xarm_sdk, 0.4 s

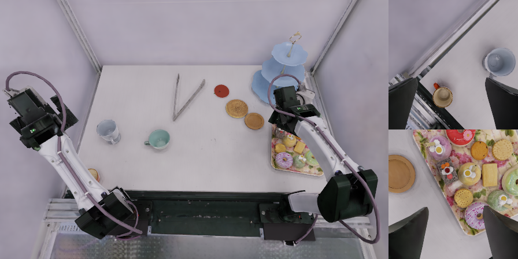R 297 -311 165, 51 -41 -75, -58 -82 6, 67. L 198 497 302, 53 57 -63, 73 -69 -1, 86. Camera -178 14 941, 50 3 -86, 3 -100 -2
right.set_servo_cartesian([297.1, -311.0, 165.3, 175.7, -40.9, -32.4])
right.set_gripper_position(664)
left.set_servo_cartesian([198.0, 497.3, 302.0, -179.4, -51.1, 46.2])
left.set_gripper_position(847)

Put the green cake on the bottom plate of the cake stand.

right.set_servo_cartesian([226.4, -373.5, 146.1, 177.0, -49.8, -70.7])
right.set_gripper_position(659)
left.set_servo_cartesian([197.9, 497.4, 301.8, -179.3, -51.0, 46.2])
left.set_gripper_position(850)
